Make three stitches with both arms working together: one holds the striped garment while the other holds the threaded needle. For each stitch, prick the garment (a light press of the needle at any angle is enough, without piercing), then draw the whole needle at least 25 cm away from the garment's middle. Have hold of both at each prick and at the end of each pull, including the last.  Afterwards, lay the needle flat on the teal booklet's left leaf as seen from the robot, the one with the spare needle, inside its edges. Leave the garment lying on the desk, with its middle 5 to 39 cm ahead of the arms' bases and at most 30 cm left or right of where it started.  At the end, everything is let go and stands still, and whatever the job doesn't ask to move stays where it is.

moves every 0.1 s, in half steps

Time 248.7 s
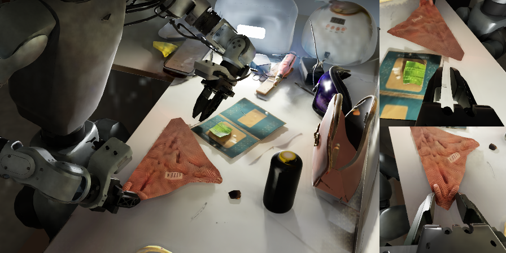C538 R476658402549569553573501432037e412614392 L506656457445562444430502572014e499607502

L500500500
L500500500500500500500
hold
hold
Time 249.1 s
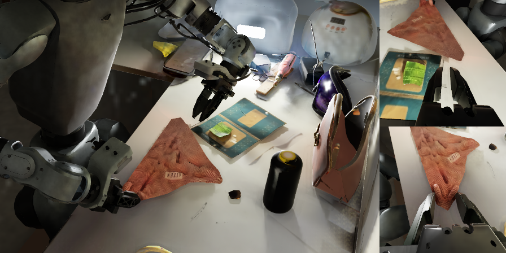C538 R476658402549569553573501432037e412614392 L506656457444562445430502572014e499607502

hold
L500504500
L500502500500500500486
L500502502500500500486
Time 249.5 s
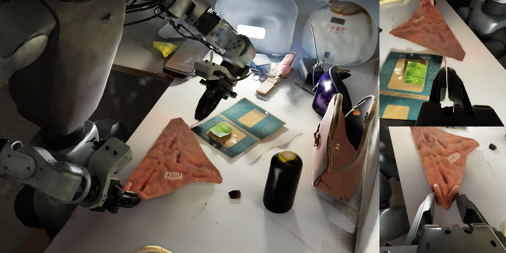C538 R476658402549569553573501432037e412614392 L506656456445562444430503571003e499607501

L498502504
L498502502
hold
hold
L500474502
